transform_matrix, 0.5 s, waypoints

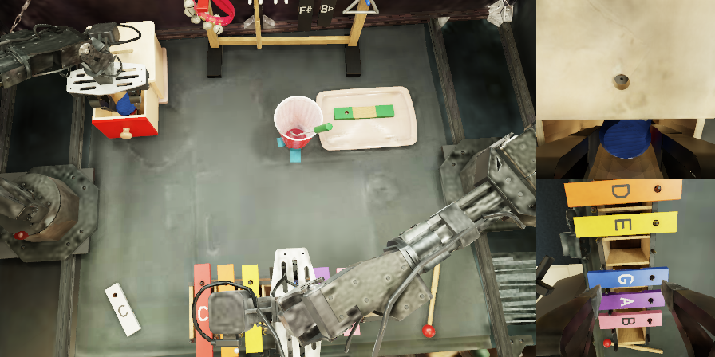R -217 -9 225, 0 18 -98, 100 0 0, 59. L 211 296 74, 1 -2 -100, 4 -100 2, 43. Camera -201 6 854, 28 0 -96, -6 -100 -1
right matrix: -0.004 1.000 -0.004 -0.217 0.984 0.005 0.178 -0.009 0.178 -0.003 -0.984 0.225; gripper: 0.059
left matrix: 0.999 0.035 0.013 0.211 0.036 -0.999 -0.021 0.296 0.012 0.021 -1.000 0.074; gripper: 0.043

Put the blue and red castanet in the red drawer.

right matrix: -0.004 1.000 -0.002 -0.217 0.984 0.004 0.177 -0.009 0.177 -0.002 -0.984 0.225; gripper: 0.060
left matrix: 0.999 0.041 -0.001 0.210 0.041 -0.999 -0.007 0.296 -0.001 0.007 -1.000 0.069; gripper: 0.000
